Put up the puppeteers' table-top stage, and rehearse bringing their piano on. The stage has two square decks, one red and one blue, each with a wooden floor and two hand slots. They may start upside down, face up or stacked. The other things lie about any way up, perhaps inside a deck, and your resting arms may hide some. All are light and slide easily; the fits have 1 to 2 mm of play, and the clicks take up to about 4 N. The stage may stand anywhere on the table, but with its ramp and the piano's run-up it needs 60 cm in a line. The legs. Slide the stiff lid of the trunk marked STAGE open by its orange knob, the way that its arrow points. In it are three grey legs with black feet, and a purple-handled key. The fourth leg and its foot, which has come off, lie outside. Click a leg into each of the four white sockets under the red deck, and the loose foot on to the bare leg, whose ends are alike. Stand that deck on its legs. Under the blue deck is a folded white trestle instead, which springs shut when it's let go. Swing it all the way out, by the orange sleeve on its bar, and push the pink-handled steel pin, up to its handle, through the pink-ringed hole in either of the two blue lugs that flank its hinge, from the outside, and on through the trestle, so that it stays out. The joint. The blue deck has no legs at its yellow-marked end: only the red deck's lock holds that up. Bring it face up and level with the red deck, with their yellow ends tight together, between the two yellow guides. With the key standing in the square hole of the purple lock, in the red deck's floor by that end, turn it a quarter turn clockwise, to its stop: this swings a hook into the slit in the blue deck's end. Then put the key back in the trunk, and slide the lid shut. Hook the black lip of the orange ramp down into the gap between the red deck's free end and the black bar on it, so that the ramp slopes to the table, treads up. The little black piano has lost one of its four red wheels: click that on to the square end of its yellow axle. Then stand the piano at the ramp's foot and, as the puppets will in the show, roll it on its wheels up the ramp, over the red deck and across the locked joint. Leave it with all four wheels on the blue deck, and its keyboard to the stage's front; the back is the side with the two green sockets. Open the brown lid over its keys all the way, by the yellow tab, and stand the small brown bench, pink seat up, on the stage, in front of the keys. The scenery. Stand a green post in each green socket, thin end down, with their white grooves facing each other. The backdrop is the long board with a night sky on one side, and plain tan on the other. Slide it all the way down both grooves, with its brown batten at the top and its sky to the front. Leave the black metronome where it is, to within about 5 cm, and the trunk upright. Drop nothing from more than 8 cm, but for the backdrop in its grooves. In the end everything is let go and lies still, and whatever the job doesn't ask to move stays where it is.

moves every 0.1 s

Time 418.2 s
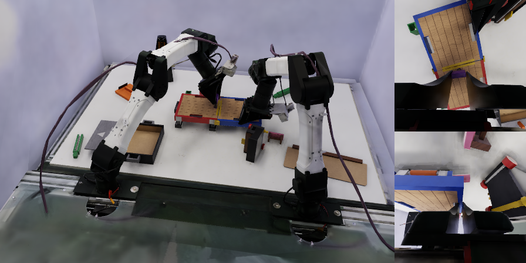C540 R541707504481598504488501401006 L518696527557578475463497407034

L500506498
L500506498
L500506498
L500506498
L500506498
L500506498
L500505498
L500505498
L500505498
L500505498
L499505498
L499505498
L499505498
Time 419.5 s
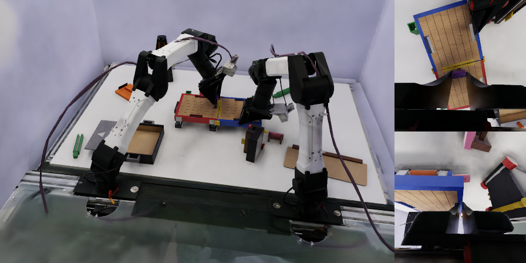C540 R541707504481598504488502401006 L518696527557578475463497407034

L499505498
L500503499500500501490
R500500500 L500500500500500500490
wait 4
R499500500
hold
R498500500 L501500500499495500490
R498499500 L501500499499490500490
R497499501 L501500500499484500490
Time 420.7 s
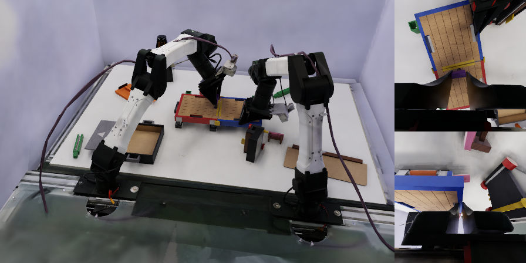C540 R541707504482598504488502401006 L518697527558578476467496406034

R496499501 L502499501499479500490
R496499502 L502493503501483500490
R496499502 L502492504501487501490
R496499502 L501492503501492501490
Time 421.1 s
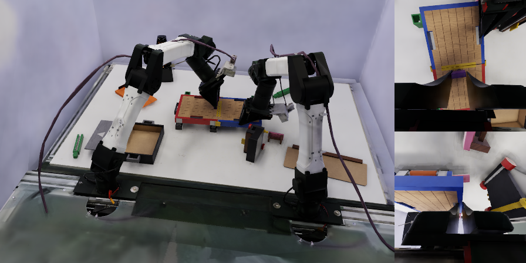C540 R541708504482598503489501401006 L519698526562577483479494402034

R496499502 L501492502501495501490
R496499502 L500493501502496501490
R497499502 L500492501502497501490
R497499502 L500493501502497501490
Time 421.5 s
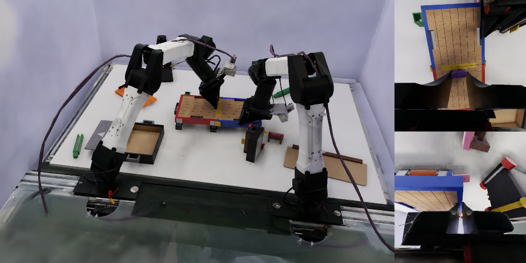C540 R541708503482598503488501401006 L519698527562577483481494402034

R497499502 L500492501502498501490
R498499502 L500492501502498501490
R498499503 L500492501502498501490
R498499503 L500492501502498501490
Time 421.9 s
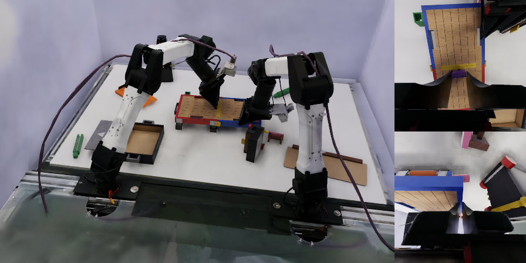C540 R541707503482598503487501401006 L519698527562577483481494402034

R498499503 L500492501502498501490
R499499503 L500492501502498501490
R499500502 L500492501502498501490
L500493501502498501490
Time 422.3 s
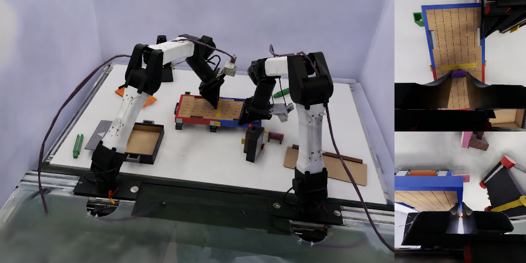C540 R541707503482598503487500401006 L519698527562577483481494402034

L500493501502498501490
L500492501502498501490
L500492501502498501490
L500492501502498501490
L500492501502498501490
L500492501502498501490
L500492501502498501490
L500492501502498501490
R499500501501500501514 L500492501502498501490
R499500501501500501510 L500492501502498501490
R499500501501500500508 L500492501502498501490
R506502499 L500492501502498501490
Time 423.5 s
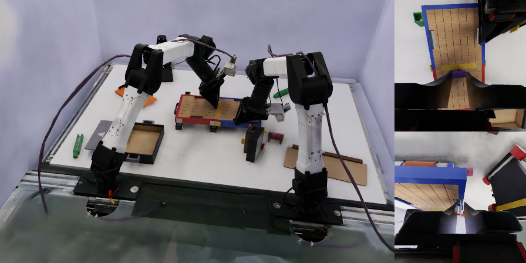C540 R537707504478598505489502401016 L519698527562577483481494402034

R511503498498502496500 L500492501502498501490
R511503498498502496500 L500492501502498501490
R510503497498501497500 L499488501502498501490
R509502497498502497500 L499484501502498502490
R511496496498501497500 L499478502502498502490
R511490494 L499472503502498501490
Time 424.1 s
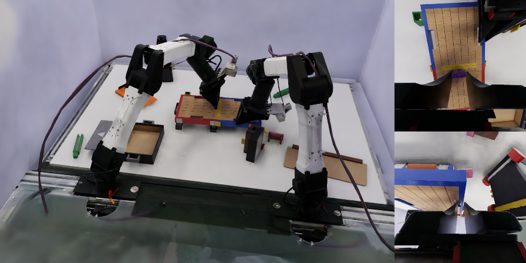C540 R539707504479598504489502401015 L519698526560578484482493402034

R511480494 L498456502502498499490
R510470496 L497441501502498498490
R508472498 L485437494504498500490
R507478497 L472442486505498503490
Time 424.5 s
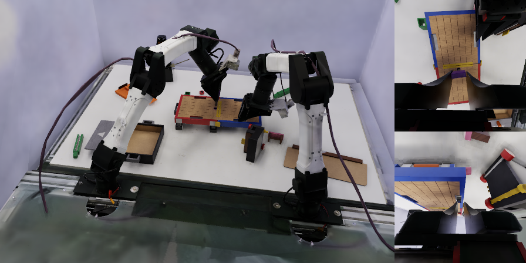C540 R540703504480598503488500401015 L518691525557580481482490402034

R505485495 L469457485505498504490
R505489495 L463456487510498509490
R504489497 L462452490515499511490
R504489498 L456455487517500515490
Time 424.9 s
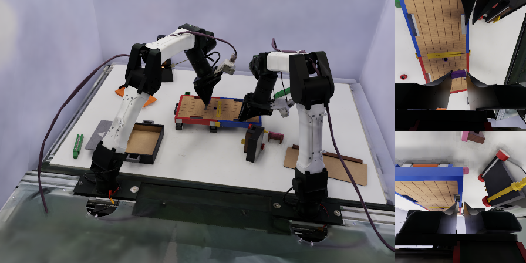C540 R541702503481598501489499401015 L509690517545587478485483403034

R503489499 L453458485517501516490
R502492499 L458462490516501513490
R501497500 L457465492516501512490
L456468492516501512490
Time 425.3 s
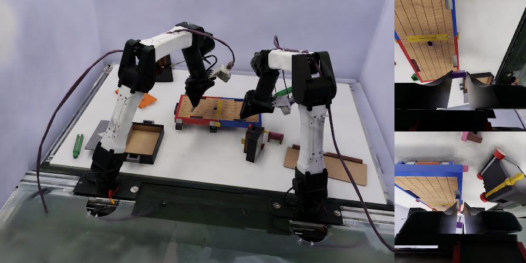C540 R541699503481598503488501401015 L500688510530593480485484402034

R500502500 L456470491516501512490
L456469490517502512490
R500502500 L455470490517502512490
L456472491516501512490
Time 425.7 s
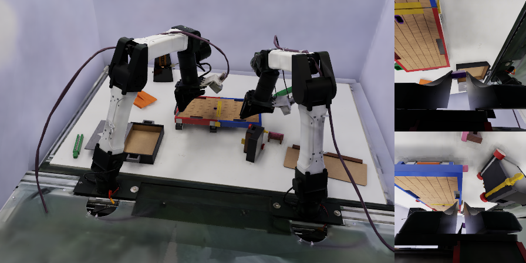C540 R541699503481598503489501401015 L488688502512598483485485402034

L455475491516501513490
L455478491516501514490
L458480492515500513490
L458482492516500514490
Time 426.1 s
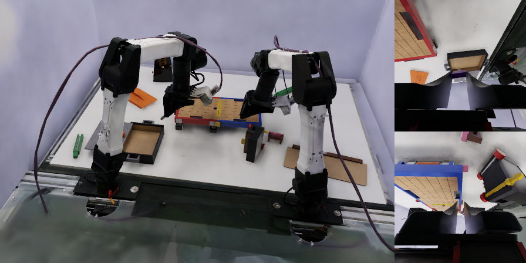C540 R542699503481598503489501401015 L476688494494599487484486402034

L458484492516499515490
L465484496515499512490
L467489498516499512490
L466494498516498513490
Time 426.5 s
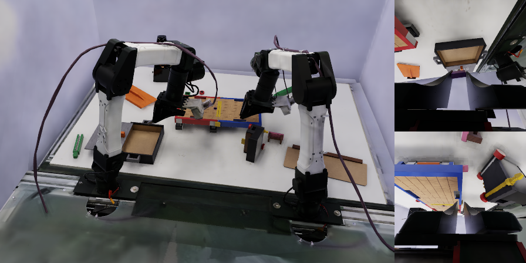C540 R542699503481598503488501401015 L464691487474596490484486402034

L472493500515498510490
L479500505515498504490
L487505511515498497490
L488510510514498495490
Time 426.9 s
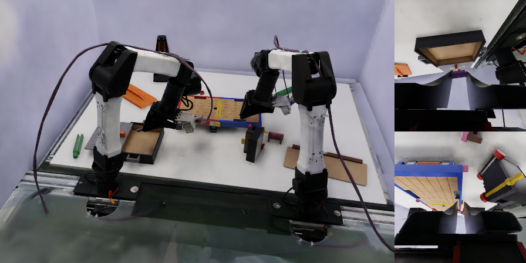C540 R542699503481598503488501401015 L458696483463593492485485402034

L492508512514498494490
L498500516514499493490
L501498518514499493490
L503497519513499493490
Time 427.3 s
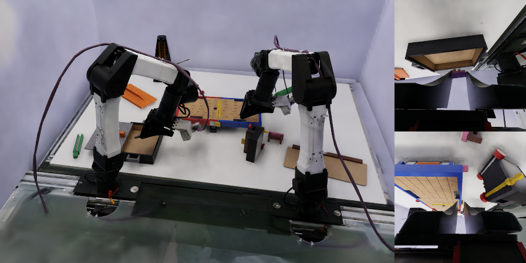C540 R542699503481598503488501401015 L455702481463593493484486402034

L502498518512499494490
L502497518511498494490
L502496518511498494490
L502496518511498495490
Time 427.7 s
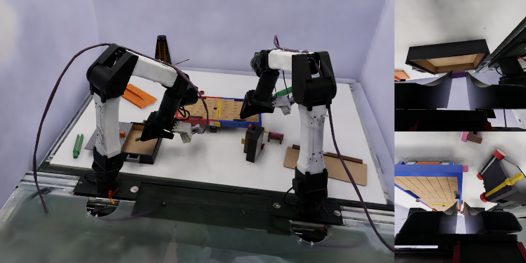C540 R542699503481598503488501401015 L455705481465593495484488402034

L501497517510498495490
L501497517510499496490
L501495517510498496490
L501493517509498496490
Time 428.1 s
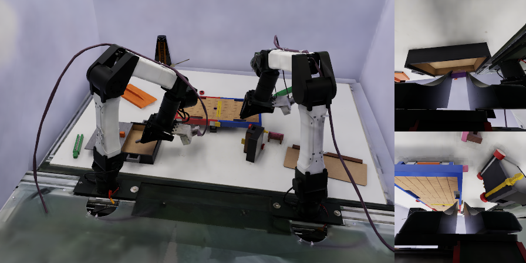C540 R542699503481598503488501401015 L455707481465594495484489402034

L501491517509498496490
L501490516509499497490
L500490516509498497490
L500489515508498497490
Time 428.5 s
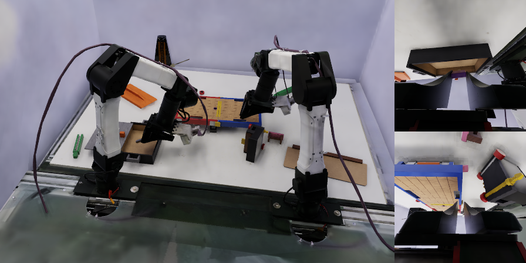C540 R542699503481598503488501401015 L455708482466594497484491402034

L500490514508498497490
L502490512507499497490
L504491509506500497490
L504493506503500498490
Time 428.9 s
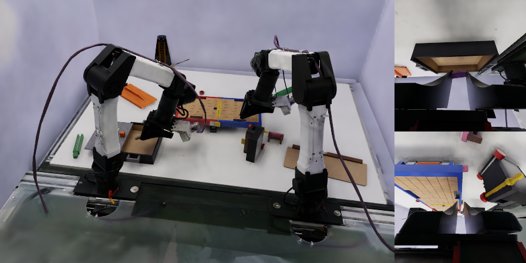C540 R542699503481598503488501401015 L455706484467594501485496401034

L504496504
L503498502
hold
L499501498
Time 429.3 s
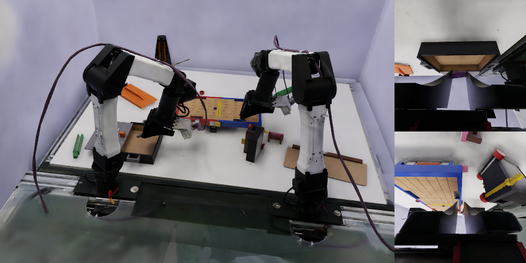C540 R542699503481598503488501401015 L456705486468595503485498401034

L499501498
L499501498
L499501498
L499501498
L499501498
L499501498
L499501498
hold
L499507499
L499511500
L499515500
L499517501
L498518500500500499490
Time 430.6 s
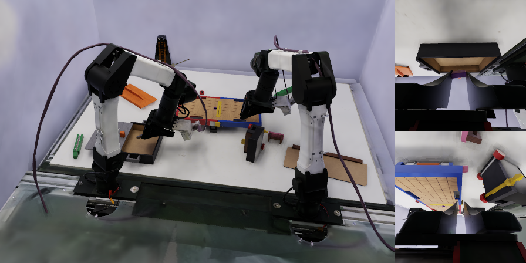C540 R542699503481598503488501401015 L456706486468595502486498401034

L498518500
L498515499
L500515499
L500515499
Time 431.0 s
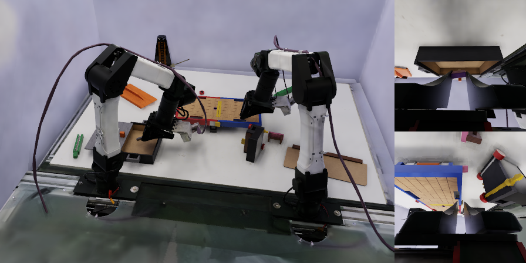C540 R542699503481598503488501401015 L455709486468595503486498401034

L499514499
L499512498
L499509498
L499508498
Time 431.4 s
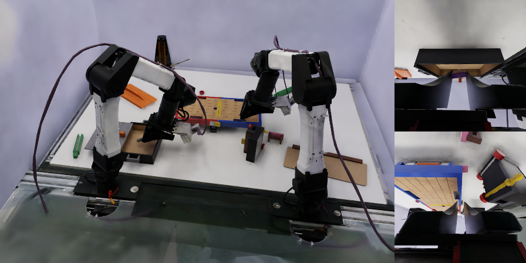C540 R542699503481598503488501401015 L455710486469595503486498401034

L499508498
L498508498
L499507498
L499505499
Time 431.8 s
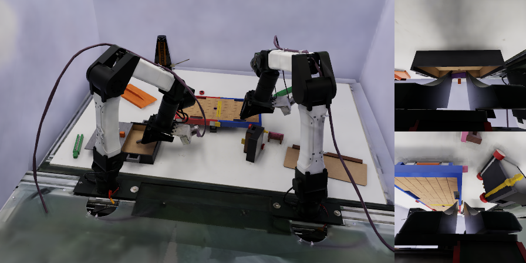C540 R542699503481598503488501401015 L455712486468595502486498401034

L501502500
hold
hold
hold
hold
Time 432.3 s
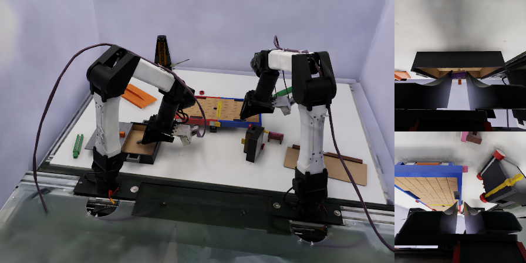C540 R542699503481598503488501401015 L455712486469595503486498401034

R500500500501500500520 L499500500500501501515
R500500500501500500520 L499500500500501501515
R500500500501500500514 L499500500500500501514
R499498502 L500500499
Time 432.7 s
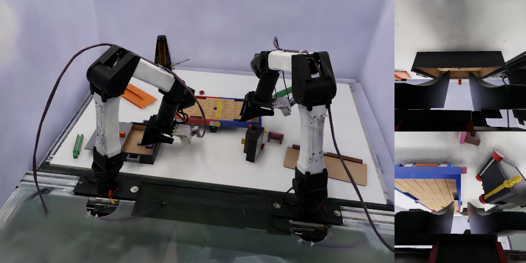C540 R542700502481598502488500401034 L455712486468595503486498401048

R499497502
R500497501
R500497501
R499497501504493501500 L503491499
R499497501507487502500 L506482499500499499500
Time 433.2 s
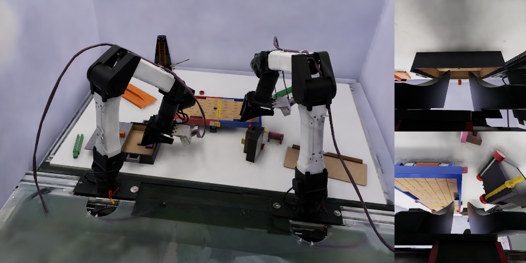C540 R542700503481598503491502400034 L455712486468595502486497401048

R498495501511481503500 L509473499502495498500
R498493500513477504500 L513465501504491496500
R494488501515475504500 L511466500507484495500
R490483502517473505500 L507469498509478493500
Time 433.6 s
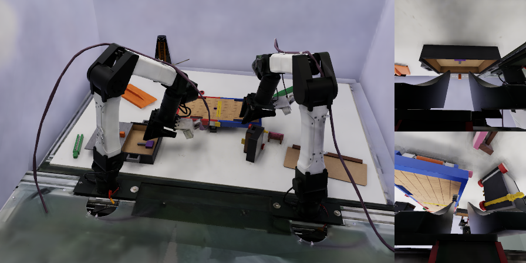C540 R542701502479598507510510401034 L457706487469595502493500400048

R486482501517472505500 L502472497510475493500
R483483499517472505500 L499473497511473492500
R479484498517472505500 L496473499512472491500
R476484498518472506500 L492473500512471491500
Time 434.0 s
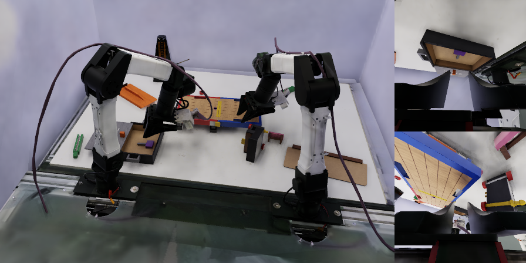C540 R540700502474596514532522408034 L456701485472596503515507401048

R469483497518471506500 L488472500513471491500
R466482497519471506500 L484472499513471491500
R463481497519472505500 L480471499513471491500
R461482496520472505500 L476471498512472491500
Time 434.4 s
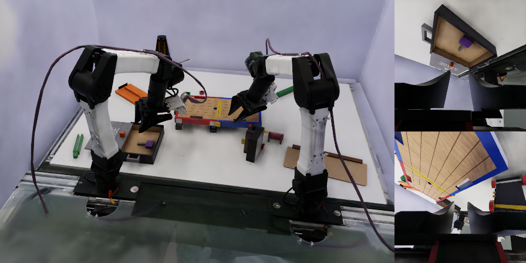C540 R532698501467593519553534422034 L450694486478597507541516410048

R458482496520473506500 L470471496511472492500
R456482496520473506500 L468471495511473493500
R453482496520474506500 L465471494510473493500
R451483496520474506500 L464470493510474493500
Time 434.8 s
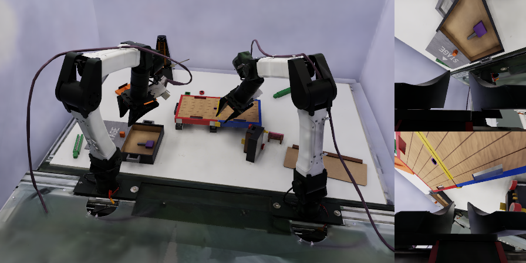C540 R521697499460589522568545443034 L439687485482598510564520426048

R462484498516481506500 L475477495508481494500
R461485499516481506500 L476476497509483494500
R459486499517481506500 L474473499510483494500
R464487500515484505500 L478475502510485495500
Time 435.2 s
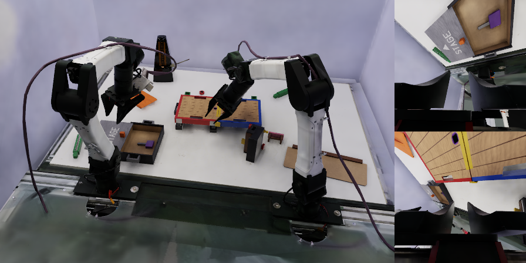C540 R513696497455586525575552458034 L431683482483598510577520439048

R458488498516482505500 L474471502511484495500
R455490499517481505500 L474470501511484495500
R462491502515484504500 L478475502510487496500
R456492502516483504500 L475473502511486496500
